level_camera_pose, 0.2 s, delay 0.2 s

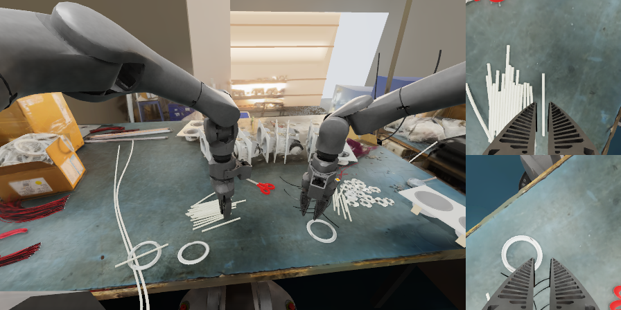R 277 525 478, 0 100 0, -86 0 51, 29. L -30 532 487, 0 100 0, 40 0 -92, 21. Base. Camera 587, 0 50 86, 100 0 0
R569631370500600500414500551029 L492633372500600500540500408021 B500500500

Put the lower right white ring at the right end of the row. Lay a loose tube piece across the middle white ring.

R571632370501600500413500550031 L492633372500600500540500408023
